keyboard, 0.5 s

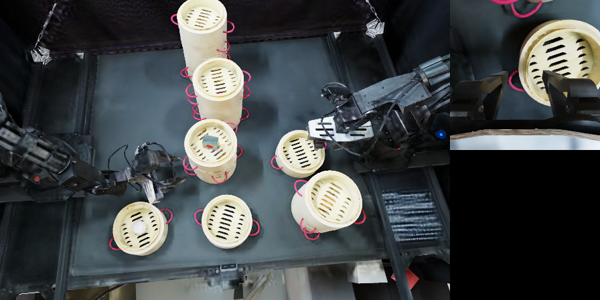R 262 697 284, -3 100 0, -100 -3 0, 42. L -137 735 236, 80 51 32, -37 0 93, 48. Camera 778, -2 93 37, 100 2 0

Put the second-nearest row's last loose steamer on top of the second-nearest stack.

R> a1 f29 x10 L> d20 f17 w9 z13
